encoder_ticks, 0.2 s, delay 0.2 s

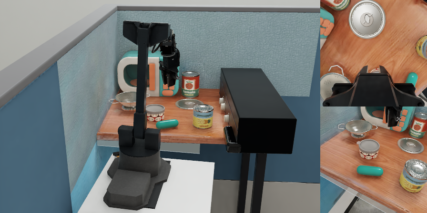R joints -1 8 8 -2 64 46, 350 -14 113, 16 -3 -99, -72 -69 -10, 20. Camera -837 -213 512, 91 18 -37, 19 -98 0
2037,2143,2138,2027,2777,2577,20

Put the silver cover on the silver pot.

1976,2326,1929,2035,2861,2597,17
